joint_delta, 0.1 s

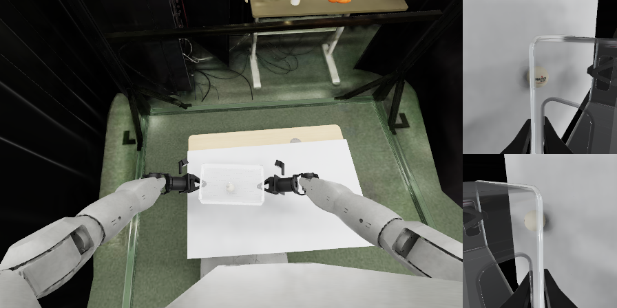R joints -15 -29 58 56 -81 -34 30, 415 -64 91, 11 84 -53, 0 -53 -85, 10. L joints 22 37 -69 -51 83 31 42, 432 179 97, 10 -84 -54, -5 -55 84, 10. Torso joints -65. Base. Camera 159 56 1043, 40 0 -92, -3 -100 -1

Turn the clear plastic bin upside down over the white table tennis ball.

R488530513434515509527490 L501471493550492492494490 B500500500
